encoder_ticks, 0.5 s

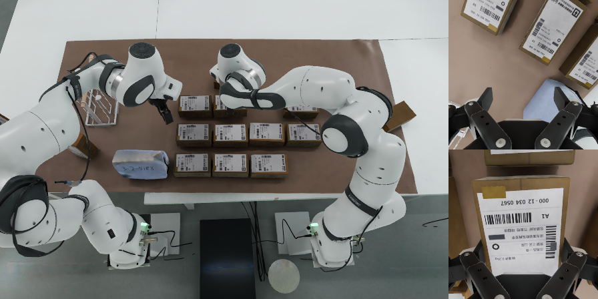R joints 13 26 27 -101 -16 124 -39, 504 -10 50, -2 -1 -100, 100 -3 -2, 85. L joints -58 -26 26 -137 13 112 24, 386 251 184, -4 5 -100, -87 -50 1, 88. Camera -140 10 1135, 37 1 -93, -1 -100 -1
2193,2347,2352,900,1865,3463,1599,85,1389,1756,2342,495,2198,3325,2325,88

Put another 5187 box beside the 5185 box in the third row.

2200,2357,2340,873,1845,3516,1627,44,1490,1706,2334,532,2188,3206,2137,88
